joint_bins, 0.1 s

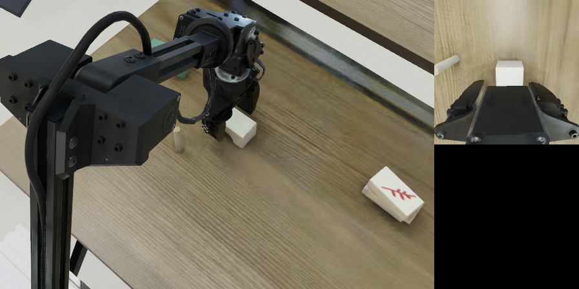R joints 12 24 9 1 57 -78, 348 77 32, -2 0 -100, 100 -2 -2, 50. Camera 34 -156 617, 40 32 -86, 63 -78 0

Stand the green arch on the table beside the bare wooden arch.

139 133 113 128 140 130 255
